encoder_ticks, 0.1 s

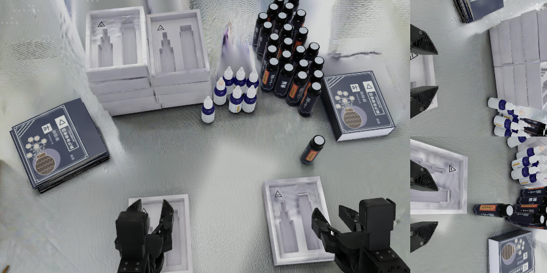R joints 41 -45 -2 -146 -63 38 -45, 317 -247 87, 69 2 -73, 2 -100 -1, 47. L joints 24 27 -21 -141 34 44 40, 362 128 89, 80 -8 -59, -10 -100 0, 49. Camera 159 33 842, 43 -3 -90, -8 -100 0
2510,1542,2025,387,1328,2480,1535,47,2326,2355,1811,446,2438,2550,2498,49

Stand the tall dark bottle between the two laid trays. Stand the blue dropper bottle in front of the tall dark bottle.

2340,1503,1998,428,1127,2609,1470,50,2180,2312,1770,533,2446,2603,2468,50
